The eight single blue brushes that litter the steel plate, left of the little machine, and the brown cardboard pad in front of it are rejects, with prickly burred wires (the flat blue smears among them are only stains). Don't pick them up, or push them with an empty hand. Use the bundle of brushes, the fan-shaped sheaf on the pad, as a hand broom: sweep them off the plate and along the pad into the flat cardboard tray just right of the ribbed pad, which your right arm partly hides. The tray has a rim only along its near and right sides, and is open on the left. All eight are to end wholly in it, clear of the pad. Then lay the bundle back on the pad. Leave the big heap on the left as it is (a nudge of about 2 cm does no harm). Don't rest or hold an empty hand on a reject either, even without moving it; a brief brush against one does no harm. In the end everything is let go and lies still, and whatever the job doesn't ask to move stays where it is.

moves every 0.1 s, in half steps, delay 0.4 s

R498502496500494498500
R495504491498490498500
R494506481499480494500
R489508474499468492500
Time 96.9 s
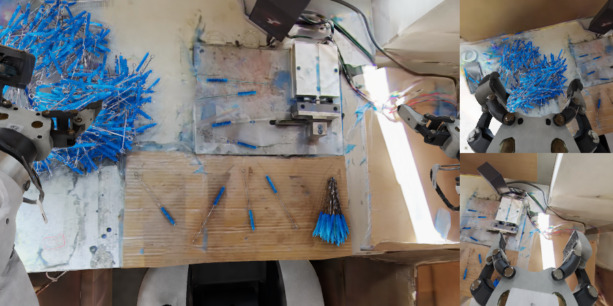C578 R610636296487558580599500517121e630629174 L459632291515560579598501480120e468623170

R489512471497464490500
R492512469497466488500
R492514469497466488500
R490514469497464490500
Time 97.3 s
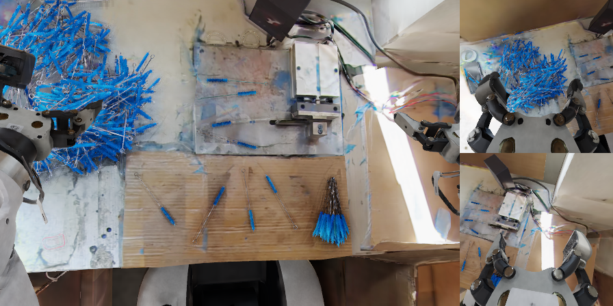C578 R608637293479559578596497529121e634628173 L459632291515560579598501480120e468623170

R489514471495464489500
R492514469495464489500
R491512471497464490500
R491514471497464490500
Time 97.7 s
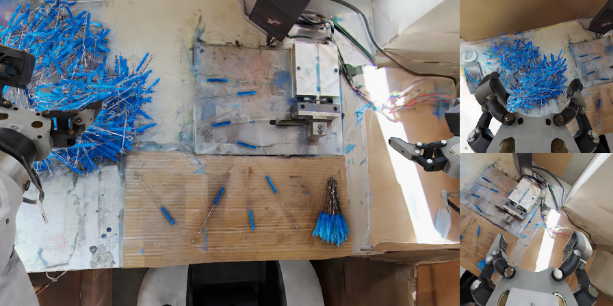C578 R604640286464563569584491553121e643625171 L459632291515560579598501480120e468623170

R489514471497464490500
R488514470497464490500
R488514470497464490500
R488514470497464490500e553460529
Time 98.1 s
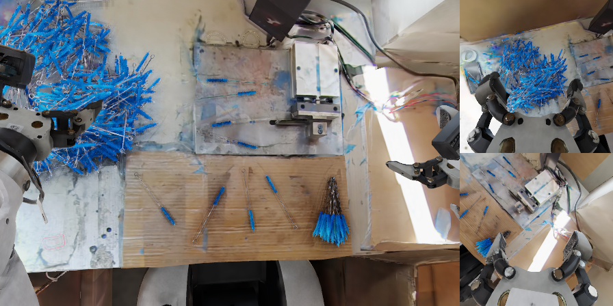C578 R601642280451567555566487574121e651620172 L459632291515560579598501480120e468623170

R488512470497464490500e556452533
R490516469495462487500
R488514468497462488500
R488512470497462488500e535458541
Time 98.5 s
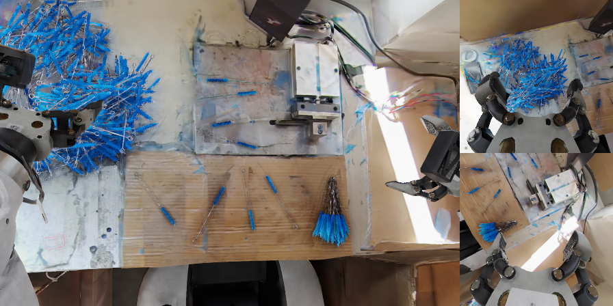C578 R598645273443572540543484589121e658616175 L459632291515560579598501480120e468623170

R488512470497462490500e537452545
R491514471497462488500
R489514471497464490500
R489512472497464488500
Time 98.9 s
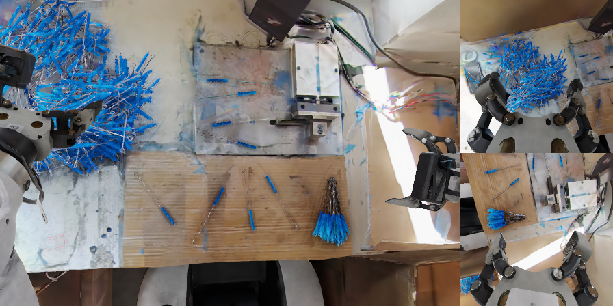C578 R595647266441577522516484597121e666608182 L459632291515560579598501480120e468623170

R495514471498462486500
R495512473497462488500e519404579
R499512476498462486500
R497512477500460486500
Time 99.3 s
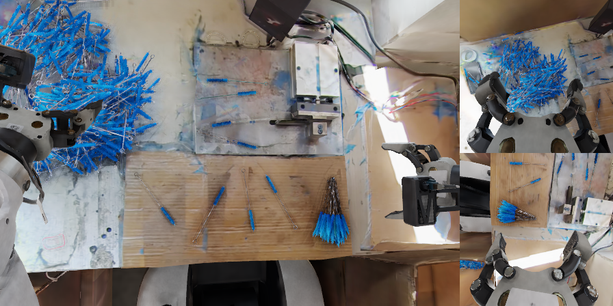C578 R592650260441581507491486599121e673599191 L459632291515560579598501480120e468623170

R497512477500458486500e482416584
R497514477500458486500e472420583
R498514482500460486500
R496516483499464488500
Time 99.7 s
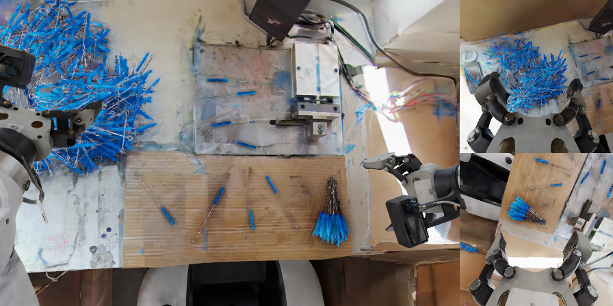C578 R589653253449585488462490592121e676580207 L459632291515560579598501480120e468623170

R496520483499464488500
R496522481497462488500e442454565
R496522483497462488500e434458564
R498522486499462488500
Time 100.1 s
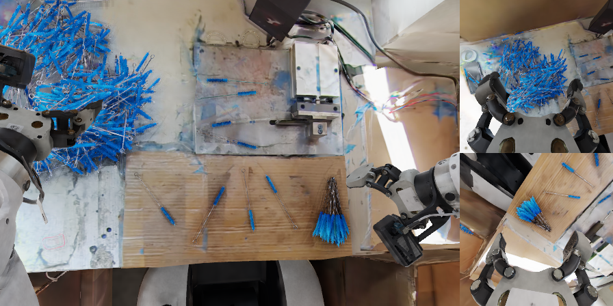C578 R587656248460588475439495579121e671568221 L459632291515560579598501480120e468623170

R496522483499462488500
R494520483497466490500e432480544
R497514490497478494500e444474533
R500512496501482494500
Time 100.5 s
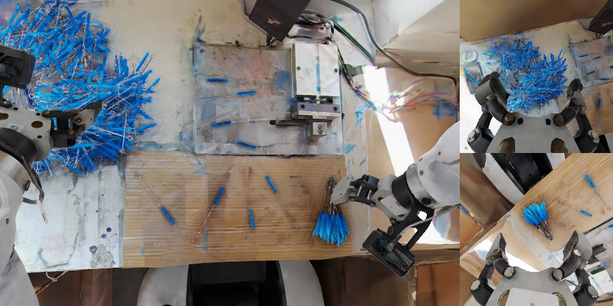C578 R586660243477590464418502557121e659559235 L459632291515560579598501480120e468623170

R500512496501482494500
R497510492499482494500e447480524
R499512492499482494500e439472523
R501510494499482494500
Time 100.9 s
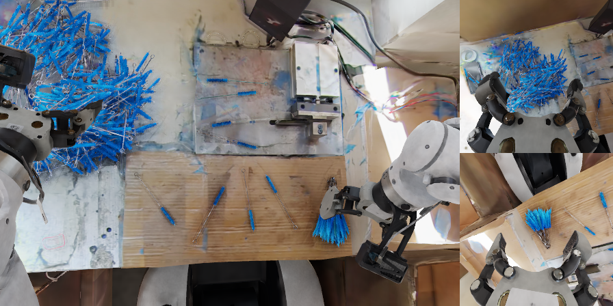C578 R584664240490591459408508539121e647555243 L459632291515560579598501480120e468623170

R498510496499482494500
R498508498500490496500e454480511
R500504498e469480506
R507500505
